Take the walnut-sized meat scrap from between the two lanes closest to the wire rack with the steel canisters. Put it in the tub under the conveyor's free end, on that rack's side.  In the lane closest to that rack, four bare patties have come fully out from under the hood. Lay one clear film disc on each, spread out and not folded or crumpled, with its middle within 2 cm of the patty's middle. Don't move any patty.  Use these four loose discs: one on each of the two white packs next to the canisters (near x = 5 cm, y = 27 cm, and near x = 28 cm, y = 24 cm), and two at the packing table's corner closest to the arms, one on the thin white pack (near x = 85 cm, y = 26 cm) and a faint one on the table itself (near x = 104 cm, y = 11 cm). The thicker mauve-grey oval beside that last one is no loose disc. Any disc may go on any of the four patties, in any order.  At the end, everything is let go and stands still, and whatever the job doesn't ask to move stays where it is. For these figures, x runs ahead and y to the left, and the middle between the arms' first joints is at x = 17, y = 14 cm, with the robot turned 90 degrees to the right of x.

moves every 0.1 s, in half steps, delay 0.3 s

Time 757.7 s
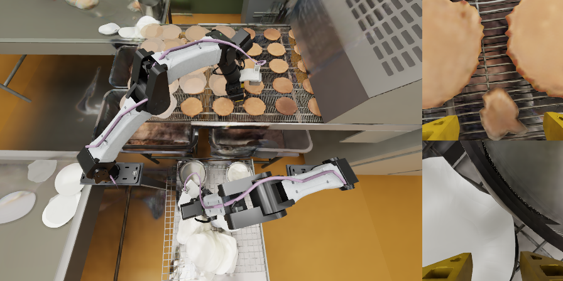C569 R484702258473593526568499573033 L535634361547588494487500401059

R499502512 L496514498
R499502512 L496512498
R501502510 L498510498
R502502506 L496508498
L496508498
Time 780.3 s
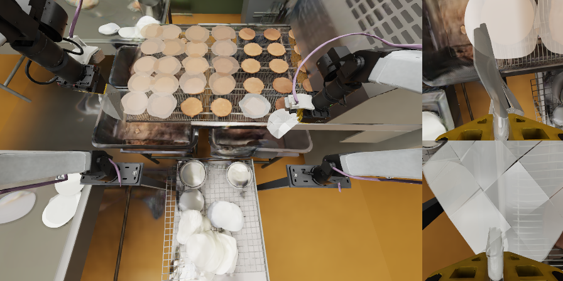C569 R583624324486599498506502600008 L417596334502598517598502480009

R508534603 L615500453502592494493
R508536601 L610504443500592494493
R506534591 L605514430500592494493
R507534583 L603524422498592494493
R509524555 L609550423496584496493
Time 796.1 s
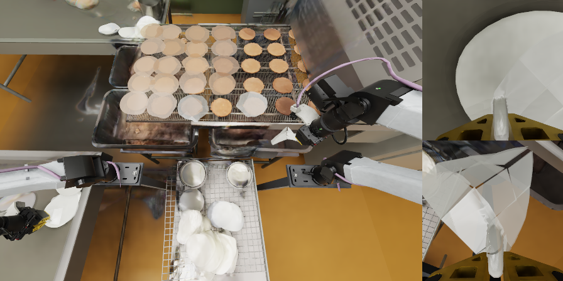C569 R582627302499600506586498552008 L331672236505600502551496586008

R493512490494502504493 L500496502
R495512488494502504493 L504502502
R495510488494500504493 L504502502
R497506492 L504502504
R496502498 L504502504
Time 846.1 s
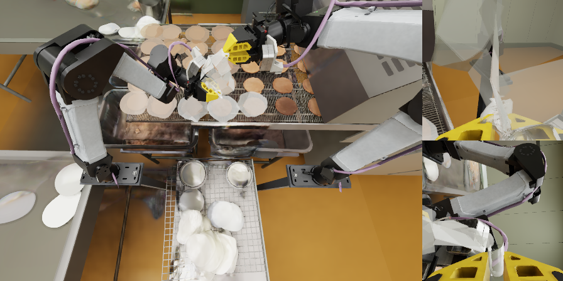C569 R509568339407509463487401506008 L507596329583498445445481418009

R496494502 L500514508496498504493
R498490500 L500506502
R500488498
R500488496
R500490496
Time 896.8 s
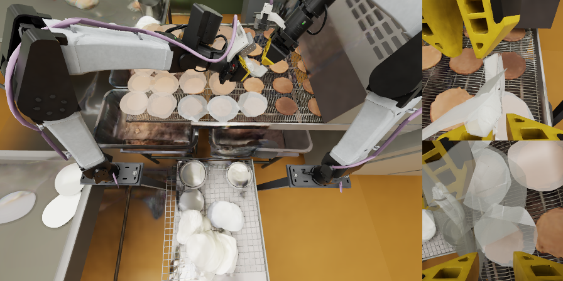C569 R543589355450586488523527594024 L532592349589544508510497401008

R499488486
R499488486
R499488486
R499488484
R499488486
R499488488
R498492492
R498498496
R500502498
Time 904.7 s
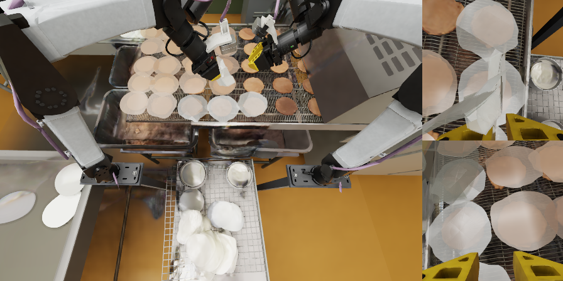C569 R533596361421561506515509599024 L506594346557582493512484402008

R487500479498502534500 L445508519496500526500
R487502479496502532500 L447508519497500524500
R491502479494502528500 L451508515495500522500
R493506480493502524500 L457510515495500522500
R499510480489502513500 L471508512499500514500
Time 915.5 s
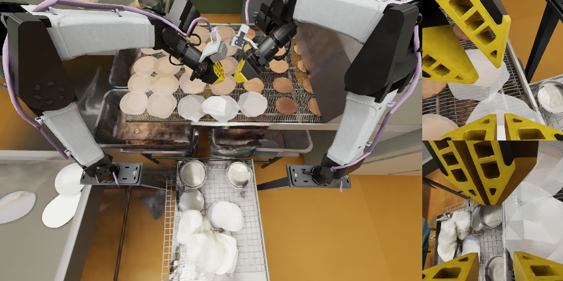C569 R522598345429558460500556583024 L512597346581554478475498403005

hold
hold
hold
hold
hold
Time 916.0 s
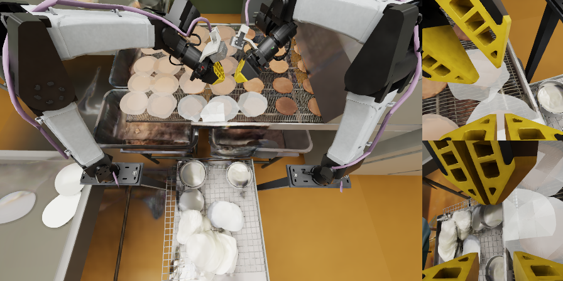C569 R522598345429558460500556583024 L512597346581554478475498403005

L480502501500498498524
L460506502500494496524
R494506500498514492500 L434506500498492492512
R490512499497526482500 L415500509499490488500
R488512493492540467500 L401498512499488486500
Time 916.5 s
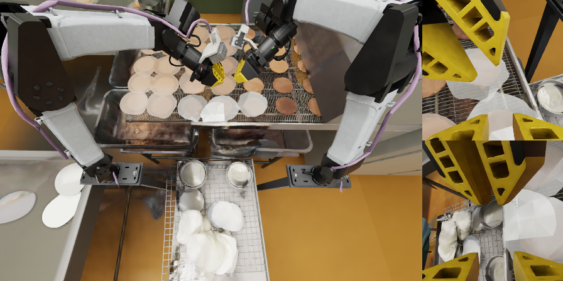C569 R522598345429558460500556583024 L510599345581554478475498403028

R487498489493548457500 L399502508499490484500
R486498493493560449500 L395502506499490484500
R488510497491568443500 L394504503499490482500
R490522501490578439500 L394502503501490480500
R494528506490582435500 L398502504503492480500
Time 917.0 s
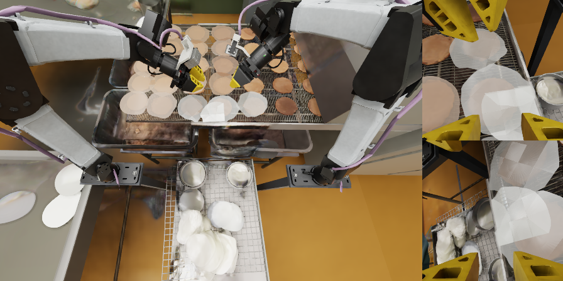C569 R518604345431566470521557579024 L492602346586549485485497401029

R495526510494586434500 L404500502503494480500
R495522518498588434500 L410502498503494482500
R490518525502586438500 L424498499507496482500
R488522533506584440500 L434496500509498483500
R492526532506578442500 L460492502511500487500
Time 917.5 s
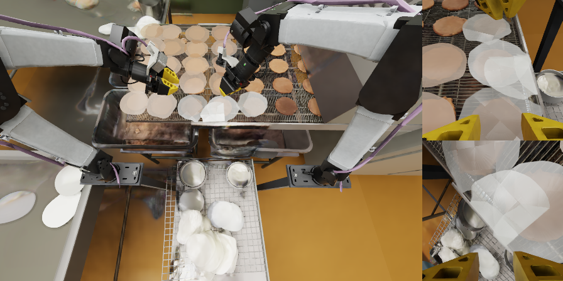C569 R513611340457589487574544552024 L468606347591541494496494400029

R490522533509574446500 L480494503511502489500
R490514535513564455500 L494496500504502492500
R490510533514558461500 L494498500
R494500532516540475500 L494500500
R496494530519524487500 L494500500
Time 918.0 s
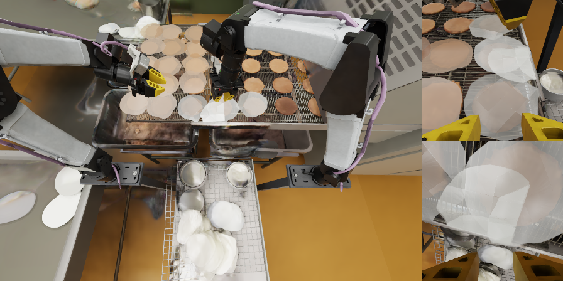C569 R510617339487599492598515516024 L461605347593537497497499400029

R500488526518512493500 L496502500
R501486524516506495500 L498504500
R501484522514504495500 L498504500
R499484520514502497500 L498506500
R501490516510500497500 L500506500
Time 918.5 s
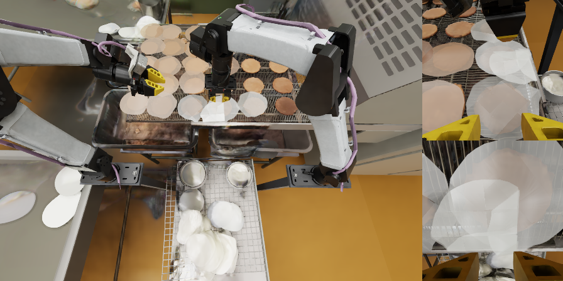C569 R509620341499600494600501497024 L460604347594535497497500400029

R502498508506500496500 L500504500
R500498506
hold
hold
hold
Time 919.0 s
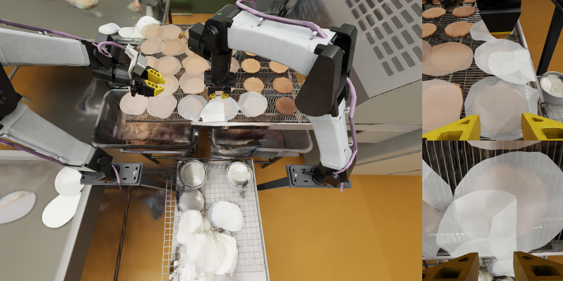C569 R508618343500600500600500496024 L460605347594534497497499400029

hold
hold
hold
hold
R498516494500504500500
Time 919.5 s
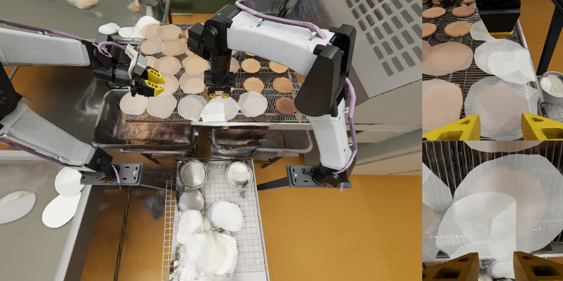C569 R508618344500600500600500496024 L460605347594534497497499400029

R499532488500510500500
R501550478498516500500
R506554470496520498500
R508544470498522500500
R506536474500522502500
R505512480500518502500
R505490488502512504500
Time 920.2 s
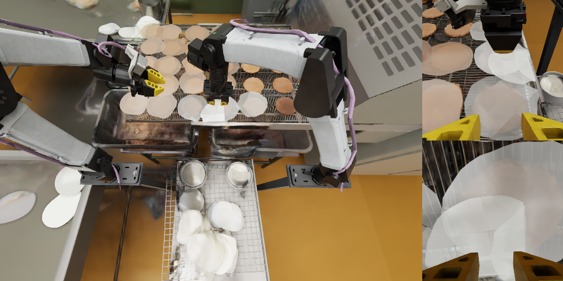C569 R508628341502600499599498489024 L460605347594534497497499400029

R502480494504506504500
R502478496504504504500
R502478496
R502478496
R502480498
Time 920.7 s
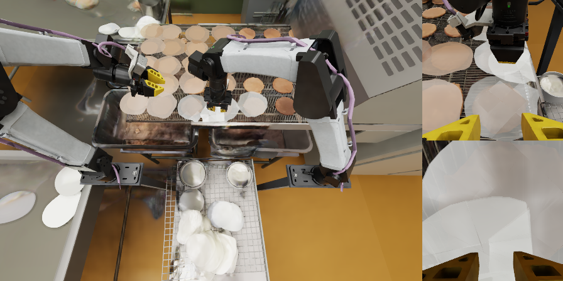C569 R508634339503600499598496481024 L460605347594534497497499400029

R500484500
R500492500
hold
hold
hold
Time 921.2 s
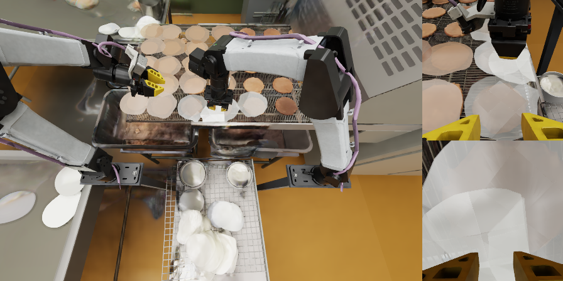C569 R508631338501600500598499480024 L460605347594534497497499400029

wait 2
R498508500
R496516500
R496520498
R500522498
R502520498
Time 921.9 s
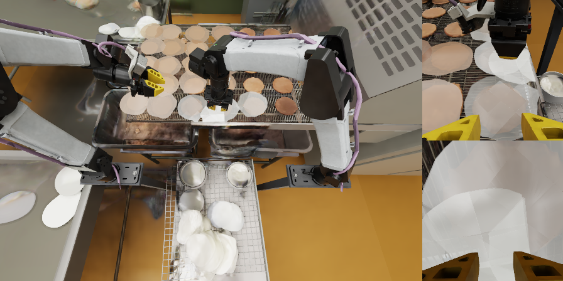C569 R508631338501600500598499480024 L460605347594534497497499400029

R504518498
R504516498
R504514498
R504514498
R502514498
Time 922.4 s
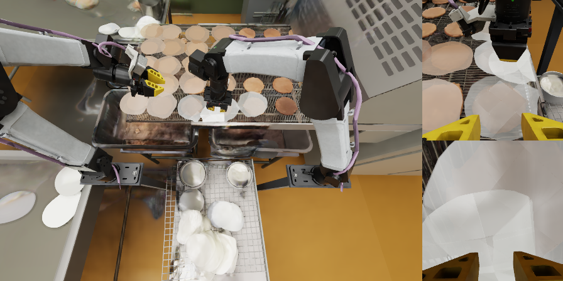C569 R507633338500600501598500480024 L460605347594535497497499400029

R502514500
R502512500
R502512500
R502512500
R502512500
R502510500
R502506500
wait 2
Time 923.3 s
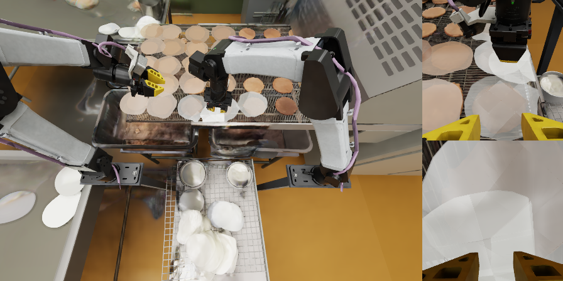C569 R508634338501600500598499480024 L460605347594535497497499400029

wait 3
R500502500
R500502500500500500495
R500502500500500500495
R500502500498500500494
R500502500498500500494
R500502500498498500494
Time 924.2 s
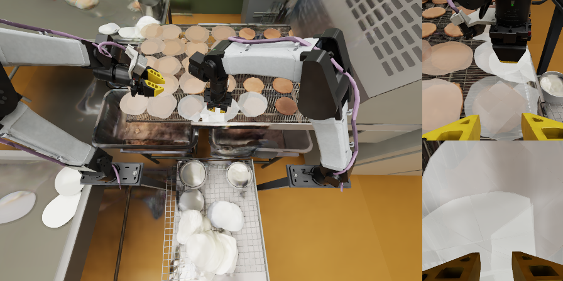C569 R508634338501600500598499480020 L460605347594535497497499400029

R500502500500498500494
R500500500500498500495
R500500500500500500495
R500500500500500500495
R500500500500500500495
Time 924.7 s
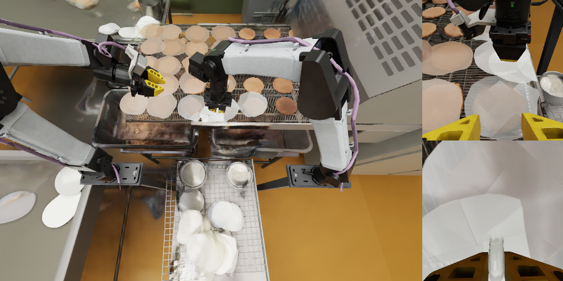C569 R508634338501600500598499480009 L460605347594535497497499400029

R500500500500500500495
R500500500500500500507
hold
hold
hold
hold
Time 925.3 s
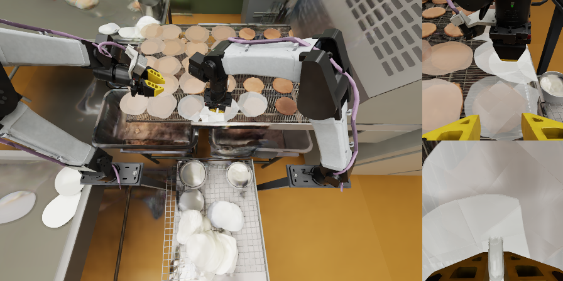C569 R508634338501600500598499480008 L460605347594535497497499400029

hold
R500496500500500506500
R500492500499500512500
R498482496496498526500
R496472494496498538500
R496460494493498552500
R497448492492498560500
R499450490491496544500
R499454488492496526500
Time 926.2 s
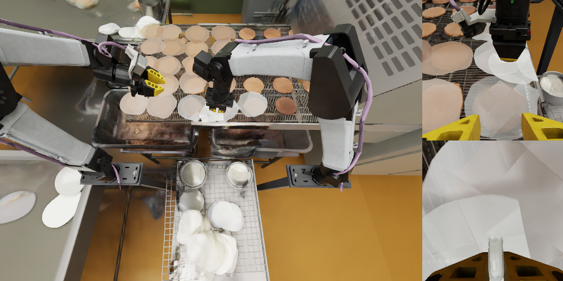C569 R507634339486599502597514480008 L460605347594535497497499400029

R493458492497494518500
R492460494501496514500
R494460498503496512500
R496460500503498512500
R496464502503498510500
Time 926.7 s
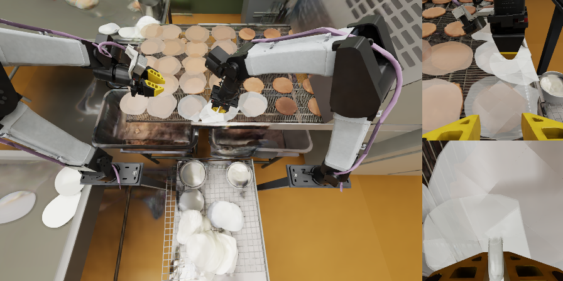C569 R507633337473596497594526479008 L460605347594535497497499400029

R498476502502498508500
R502492502
hold
hold
hold
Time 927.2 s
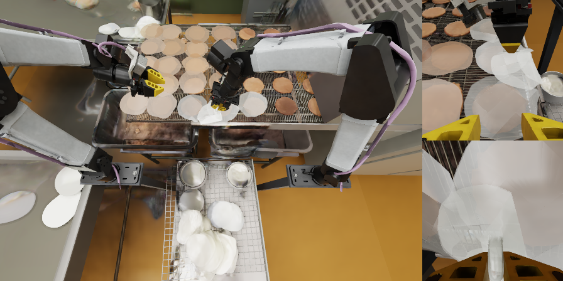C569 R506628337467594498593532480008 L460605347594535497497499400029

hold
hold
R498488500499502516500
R494474500498502534500
R494458496495500548500
R491448491493498554500
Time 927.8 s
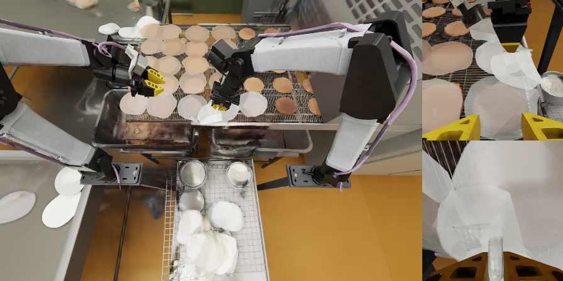C569 R506628338466594498592533481008 L460605347594535497497499400029

R485448485491496554500
R481452481489496553500
R477452479485496553500
R477452477483496553500
R473454476481496553500
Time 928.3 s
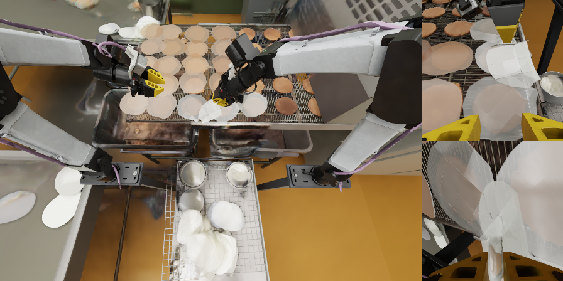C569 R505620340437577501576562482008 L460605347594535497497499400029

R471454476481496551500
R472458474477496547500
R473458476477496545500
R477460487475496543500
R478466495473494540500
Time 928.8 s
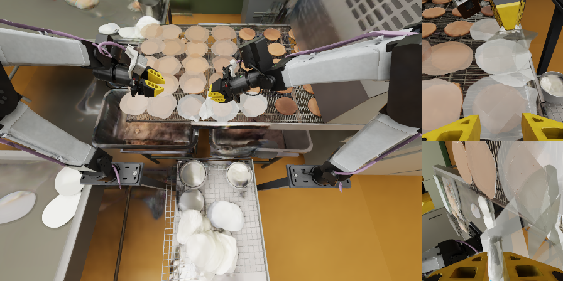C569 R498610340412547501546587484008 L460605347594535497497499400029

R485480509470494534500
R491500521466494526500
R496508534465494518500
R497504544469494516500
R494502534475496508500
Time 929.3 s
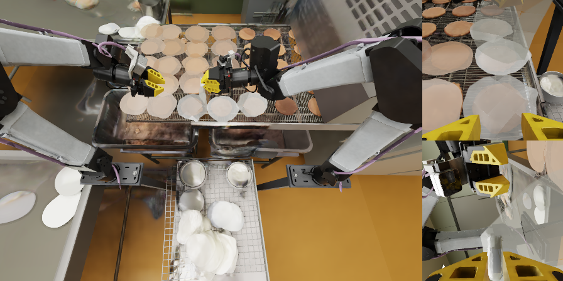C569 R493594342400508498509599487008 L460605347594535497497499400029

R491502521482496503500
R489506509488496499500
R487508509492498500500
R487510509492498500500
R489510511494500500500
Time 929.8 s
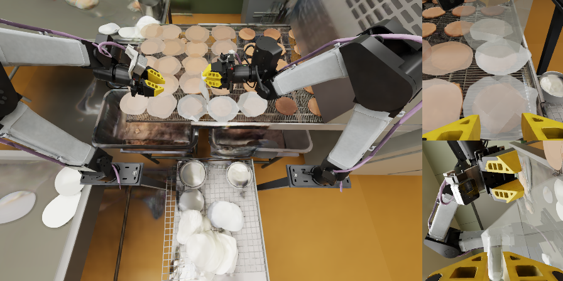C569 R494593346400501496502597477008 L460605347594535497497499400029

R492510507
R494506504
R496500502
hold
hold
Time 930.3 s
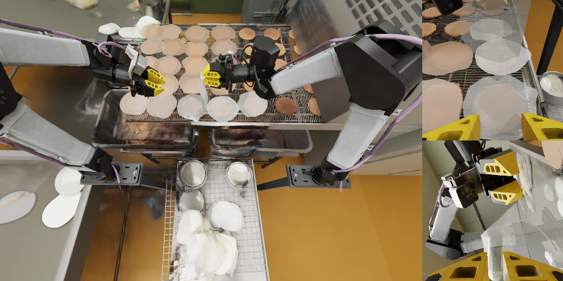C569 R493595347400501496503596474008 L460605347594535497497499400029

hold
hold
hold
hold
hold
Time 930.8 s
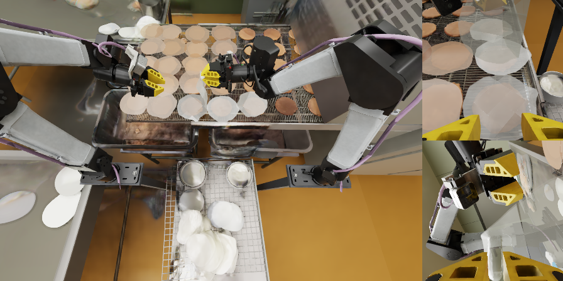C569 R493594347400501496502596474008 L460605347594535497497499400029

hold
hold
hold
hold
hold
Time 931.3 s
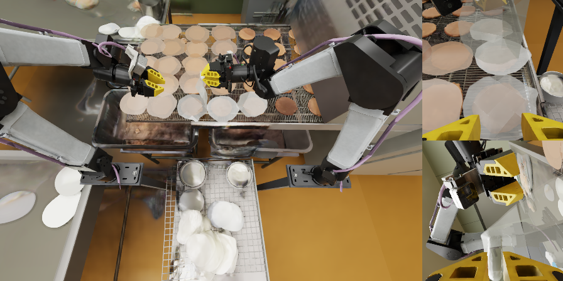C569 R493594347400501496502596474008 L460605347594535497497499400029

hold
hold
hold
hold
hold
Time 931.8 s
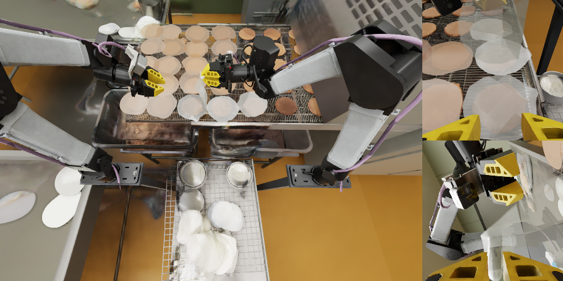C569 R493594347400501496502596474008 L460605347594535497497499400029

hold
hold
hold
hold
hold
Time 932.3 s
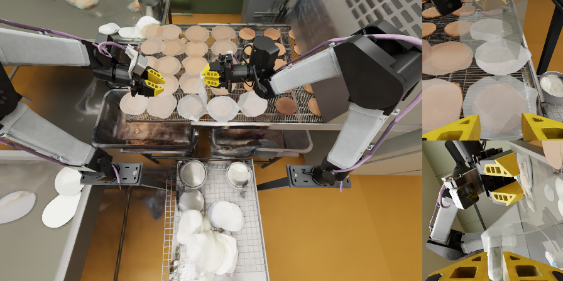C569 R493594347400501496502596474008 L460605347594535497497499400029

hold
hold
hold
hold
hold
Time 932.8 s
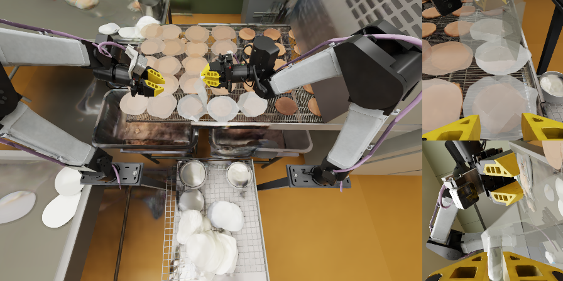C569 R493594347400501496502596474008 L460605347594535497497499400029

hold
hold
hold
hold
hold
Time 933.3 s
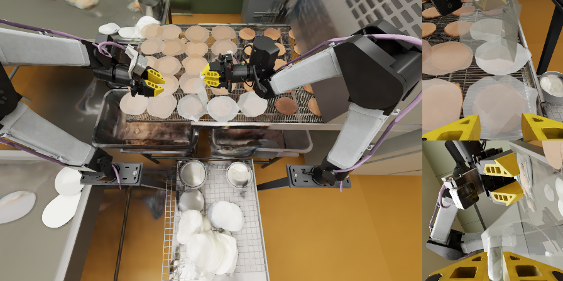C569 R493594347400501496502596474008 L460605347594535497497499400029

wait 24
R500500498524498503500
R500498496548498507500
R500498494579498511500
R501496490601498514500
R501498488613494513500
R501502486620492511500
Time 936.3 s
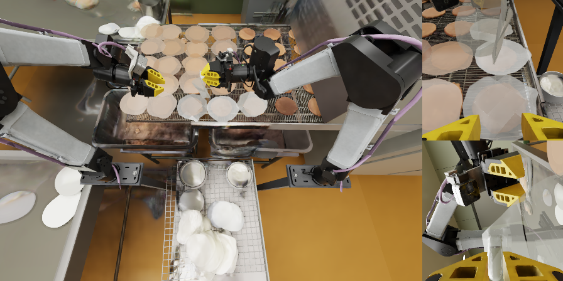C569 R493594347400499496499599488008 L460605347594535497497499400029

R499500486614492511500
R499494486605490513500
R501494488574492509500
R500498492544494505500
R502500494522496501500
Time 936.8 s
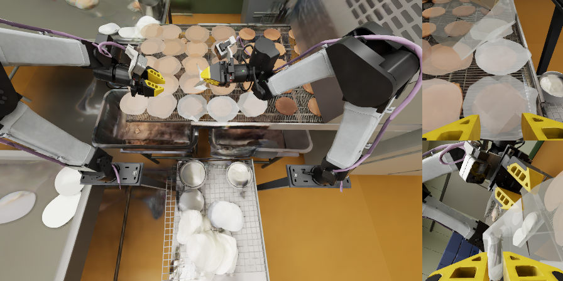C569 R493593346401495490491585552008 L460605347594535497497499400029

R500500496510496501500
hold
hold
hold
hold
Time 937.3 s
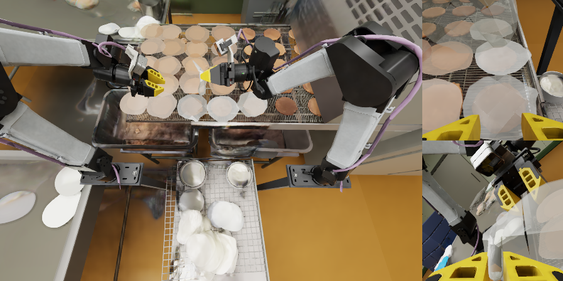C569 R493593345401495486486568572008 L460605347594535497497499400029

hold
hold
hold
hold
hold
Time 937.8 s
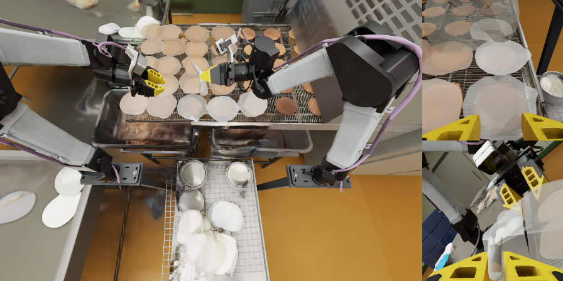C569 R493593344401495485486568572008 L460605347594535497497499400029

hold
hold
hold
hold
hold
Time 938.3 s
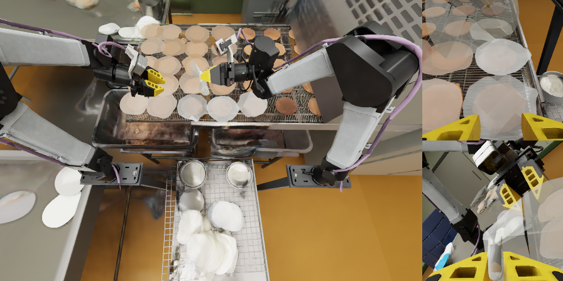C569 R493593344401495485486568572008 L460605347594535497497499400029

hold
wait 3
R508500504496510496500
R516502507497516490500
R527496510497524488500
R537480510505530488500
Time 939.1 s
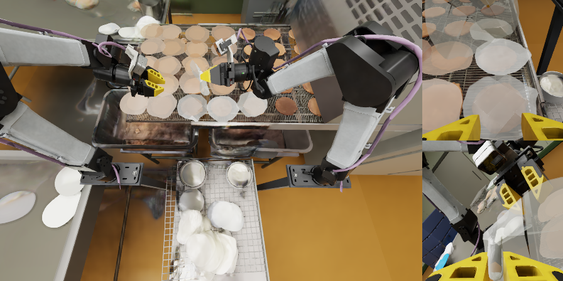C569 R493594344401496485487569571008 L460605347594535497497499400029

R545472513507532486500
R551476515507534482500
R559484516503534476500
R563488518504534474500
R573488517504532470500
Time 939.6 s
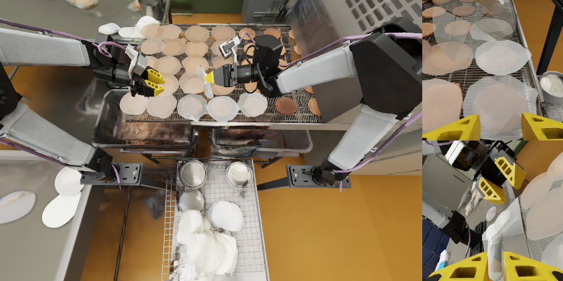C569 R497596346400509497504577564008 L460605347594535497497499400029

R581492517500528464500
R591494518499520458500
R593484524503514456500
R592468536511502455500
R594464540515492451500
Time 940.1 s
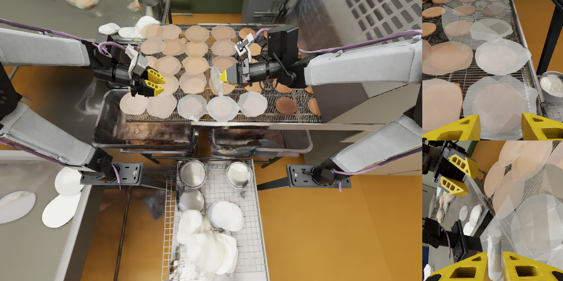C569 R511600347408537511537580547008 L460605347594535497497499400029

R597470544519476445500
R601490550518464439500
R605512553522450435500
R609518557526440435500
R613516557530428438500
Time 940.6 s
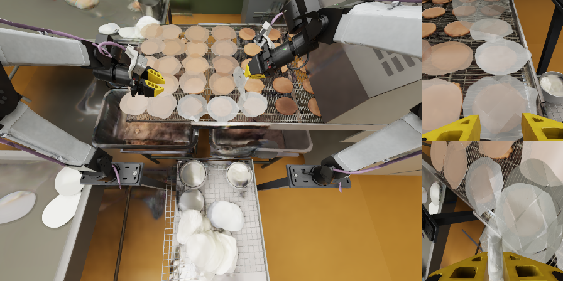C569 R533597350429570502566567534008 L460605347594535497497499400029

R615514559532418438500
R613516557534414442500
R611516553533414446500
R602514542533424454500
R592510534530434462500
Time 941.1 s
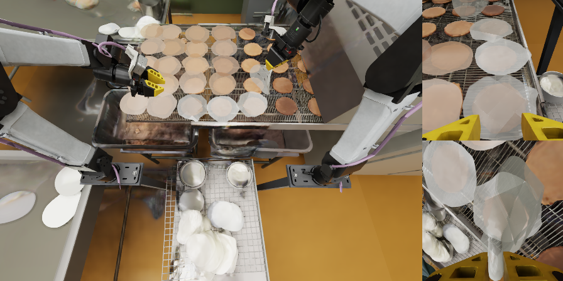C569 R553599359464592486570536561008 L460605347594535497497499400029

R579506523526446470500
R569504512522452475500
R560494504519460481500
R552482501519466485500
R542480497517472489500
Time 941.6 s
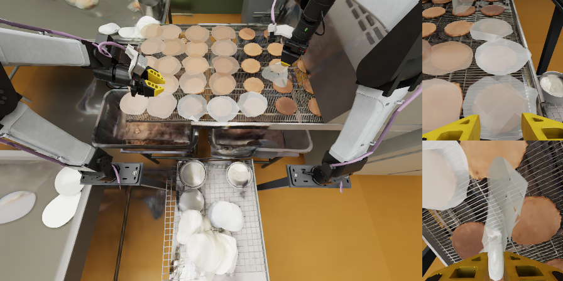C569 R569604367491599494546509588008 L460605347594535497497499400029

R534484494515478491500
R523486491508484493500
R517486489506490494500
R511486491504492496500
R511486489504494498500
